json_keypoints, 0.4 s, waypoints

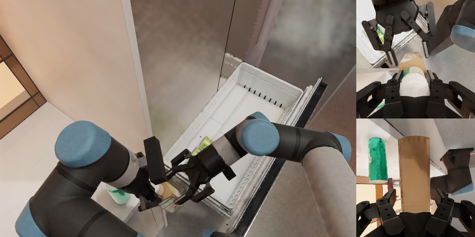R 282 -81 458, -11 91 -40, -99 -7 10, 65. L 281 -35 515, -9 -33 -94, -98 18 3, 38. Camera 70 -8 1152, 50 -21 -84, -39 -92 0
{"right": {"points": [295.1, -190.1, 505.9, 324.4, -77.8, 453.7, 240.1, -83.8, 462.5]}, "left": {"points": [291.4, 4.8, 627.8, 251.9, -29.6, 516.0, 309.2, -40.0, 514.1]}}

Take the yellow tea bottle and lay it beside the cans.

{"right": {"points": [292.9, -167.6, 495.8, 321.9, -55.2, 443.4, 237.6, -61.5, 452.4]}, "left": {"points": [291.4, 5.0, 627.7, 263.5, -31.7, 515.6, 297.6, -37.9, 514.5]}}
